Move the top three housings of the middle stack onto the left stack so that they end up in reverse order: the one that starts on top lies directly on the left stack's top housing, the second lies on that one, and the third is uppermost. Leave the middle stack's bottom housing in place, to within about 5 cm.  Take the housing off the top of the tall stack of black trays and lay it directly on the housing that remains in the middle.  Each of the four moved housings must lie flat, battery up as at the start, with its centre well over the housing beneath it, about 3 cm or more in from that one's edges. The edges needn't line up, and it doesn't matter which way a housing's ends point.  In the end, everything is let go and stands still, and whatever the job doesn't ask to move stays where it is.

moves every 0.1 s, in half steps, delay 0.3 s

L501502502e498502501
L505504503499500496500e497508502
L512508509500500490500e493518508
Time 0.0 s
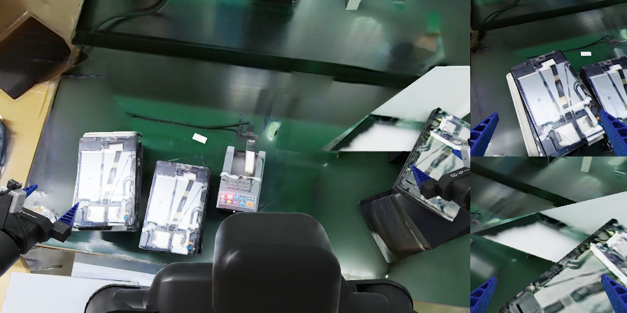C572 R612729326470560575593502536104e623696212 L404728305532558575592500461103e402688192

L518514514499500483500e490526513
L525520516498500478500e486534518
L533522520497502477500e486540524
L540526525496504472500e482546532
L549528530494506469500e480552539
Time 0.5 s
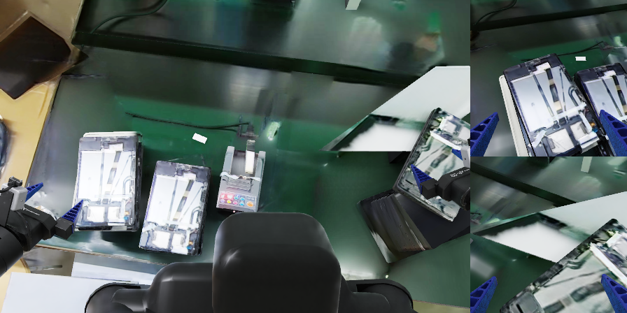C572 R612729326470560575593502536104e623696212 L407730307536556575592492462103e401692194

L559530533492506468500e480554546
L570530534491510466500e482556552
L580530534488514466500e483558562
L587528536486516466500e482556570
L596528534482518468500e485552578
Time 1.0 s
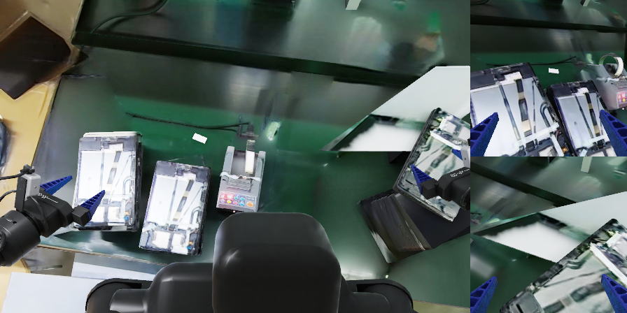C572 R612729326470560575593502536104e623696212 L419737314553548570585466459103e397704203

L603528531481522472500e488548586
L609524526477526475500e492542593
L610522520475528479500e494534599
L610522513475528484500e498526601
L608524504473530491500e502518603
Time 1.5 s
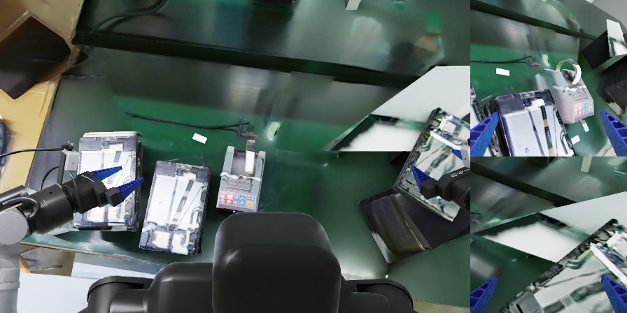C572 R612729326470560575593502536104e623696212 L443744322575539553564437455103e393717222

L603524498472532497500e506510607
L592524494472530504500e509498608
L579526491473528511500e512488603
L567528488472528517500e515480603
L550530489475526523500e520472599
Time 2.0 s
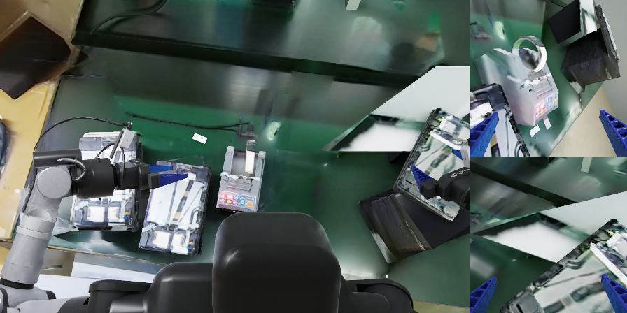C572 R612729326470560575593502536104e623696212 L470750324589540522546421460103e393723248

L533532490477522529500e521464591
L518532494479518532500e520456584
L502532499483514536500e521450575
L485530507485508540500e522446567
L473524511487506541500e523444561
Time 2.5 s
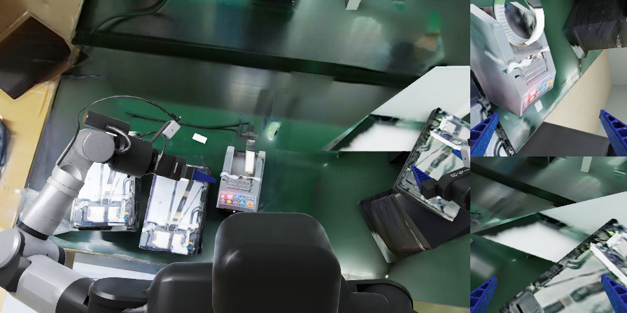C572 R612729326470560575593502536104e623696212 L484758321581558491553421469103e398716273

L461518518489502541500e524442553
L454512526494498541500e520442545
L448506528497494538500e518442536
L445500531499492537500e518444529
L442494533500492536500e518446526
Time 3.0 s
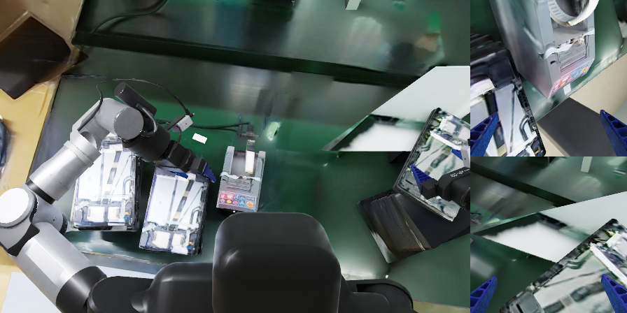C572 R612729326470560575593502536104e623696212 L479765323556580478576440475103e403703288

L442490533500490533500e516450520
L444486532502488529500e514456514
L451486528503490526500e510462510
L459486525503492520500e510468510
L466486519502492516500e507474505
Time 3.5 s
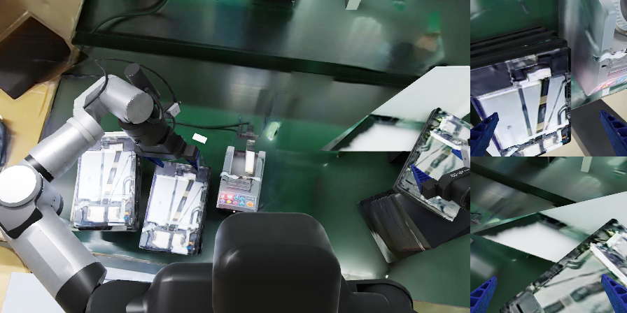C572 R612729326470560575593502536104e623696212 L465764331530593481592466482103e408690295

L473488514503494513500e504480502
L483494508501496507500e503488500
L492498503e500496500
hold
hold
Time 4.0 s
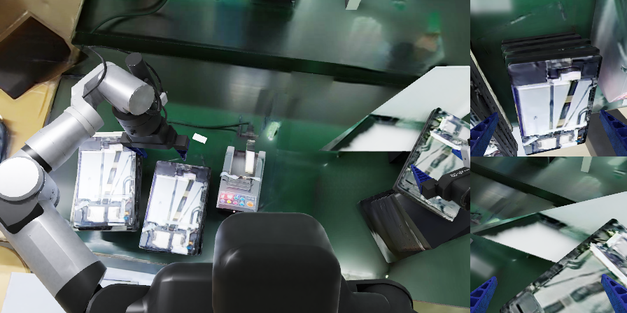C572 R612729326470560575593502536104e623696212 L457761336517597484597481487103e410683297

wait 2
R498502501e501500502
R495506507e501504504
R487512513e503508510
R478516520501496502500e504512515
R471520525502494503500e505516519
R465526530504496502500e506518523
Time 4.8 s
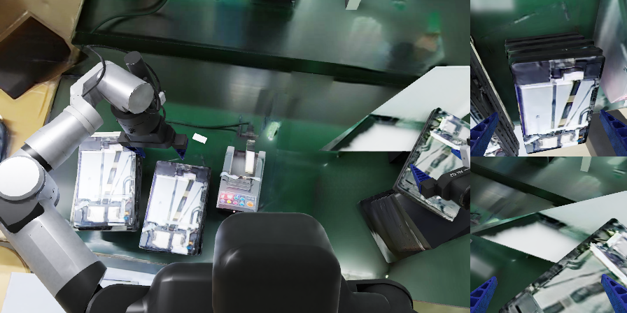C572 R612730327470560575593502536104e623696212 L456761336517597484598481488103e410682297

R459528535504496502500e507520528
R444530536503490500500e507520535
R437528540504490502500e508522542
R427528543506488501500e506522543
R418526542506486501500e506522546
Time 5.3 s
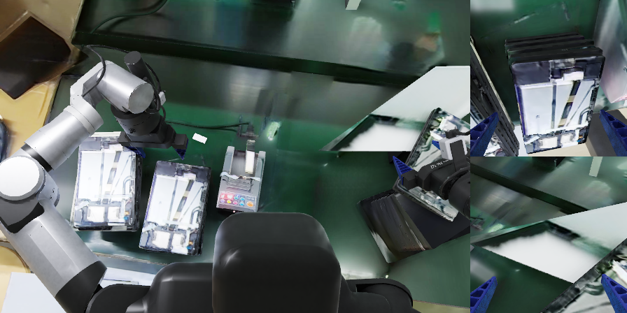C572 R603736334467557575592502539104e625701218 L456761337517597484598481488103e410682297

R409524539508484501500e504520550
R400520535510482500500e504518550
R393518529510480500500e502514554
R386512524510478500500e501512556
R381510517512476499500e499510557
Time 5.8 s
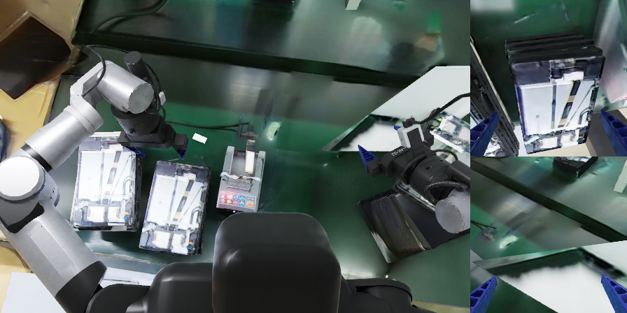C572 R584743345458552574587499549104e626706230 L456761337517597484598481488103e410682297

R378506510514474499500e499506557
R376504498513474500500e498500555
R380504487513472500500e495498555
R382500476514470499500e495494552
R386502468513470500500e495492552
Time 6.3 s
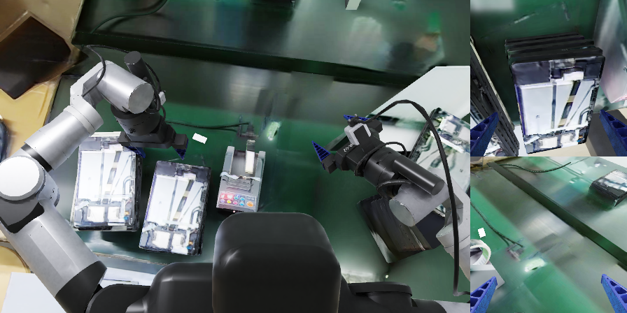C572 R555745350445545570576492565104e626709244 L456761337517597484598481488103e410682297

R390502457513468500500e494488551
R400504451512468499500e493486546
R409504442510470497500e493484543
R418504438509470498500e493482539
R427506433507470499500e493480536
